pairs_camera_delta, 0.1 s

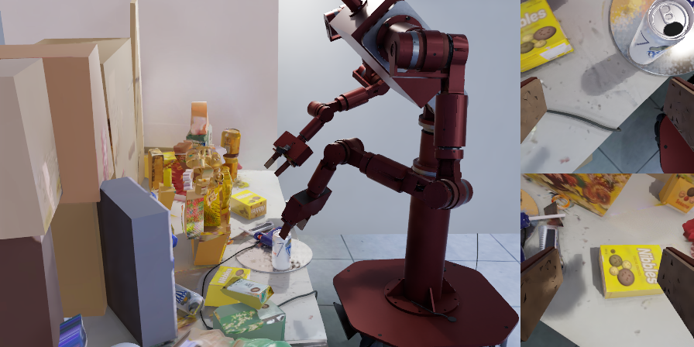R 47 -18 2227, -70 71 -8, -54 -44 72, 58. L 91 158 1733, -35 74 57, 64 -26 72, 74. Camera 934, 0 -94 -34

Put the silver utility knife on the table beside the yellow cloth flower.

R: position x=-1 y=+59 z=-24 rotation rx=-0.8 ry=-3.1 rz=-7.6 grip=-4 | L: position x=+0 y=-1 z=-24 rotation rx=-1.5 ry=+0.3 rz=-1.1 grip=-1
